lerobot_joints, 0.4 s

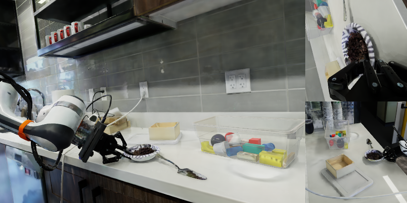R joints 93 75 -76 -147 -44 201 40, 541 26 18, 67 -48 -57, -45 34 -82, 12. Camera 16 -514 266, 79 61 -6, 60 -79 -9
{"j1.pos": 93.3, "j2.pos": 75.2, "j3.pos": -76.2, "j4.pos": -146.8, "j5.pos": -43.9, "j6.pos": 201.0, "j7.pos": 40.0, "grip.pos": 14}

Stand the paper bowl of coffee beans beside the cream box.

{"j1.pos": 93.5, "j2.pos": 63.7, "j3.pos": -83.0, "j4.pos": -147.6, "j5.pos": -53.3, "j6.pos": 197.5, "j7.pos": 35.9, "grip.pos": 13}
